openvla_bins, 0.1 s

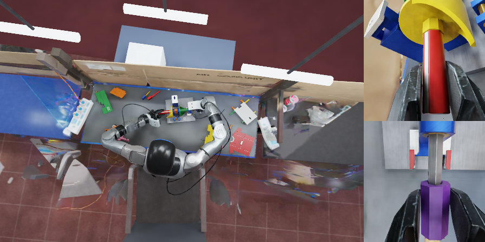R 98 -76 1220, -28 16 95, -11 -99 13, 24. L -115 -55 1221, 83 -39 41, 8 80 60, 19. Camera 1270, 0 -15 -99

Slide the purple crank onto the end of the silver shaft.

127 128 128 128 128 128 0 128 128 128 128 128 128 0
